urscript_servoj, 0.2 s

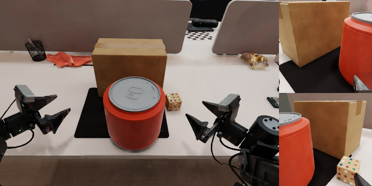R joints -19 53 3 49 -59 1, 260 -236 158, 76 64 -3, 64 -76 -5, 87. L joints 13 66 7 53 56 3, 282 212 154, 71 -71 -6, -71 -71 5, 87. Camera -93 -33 547, 74 -3 -67, -1 -100 3
servoj([-0.3347, 0.9298, 0.0481, 0.8567, -1.0361, 0.0101]) # right
rq_move(0) # right
servoj([0.2319, 1.1558, 0.1278, 0.9312, 0.9792, 0.0600]) # left
rq_move(0) # left

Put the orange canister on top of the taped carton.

servoj([-0.3284, 1.1613, 0.0818, 1.0893, -1.1761, 0.0080]) # right
servoj([0.1889, 1.3729, 0.2013, 1.1047, 1.1380, 0.0650]) # left
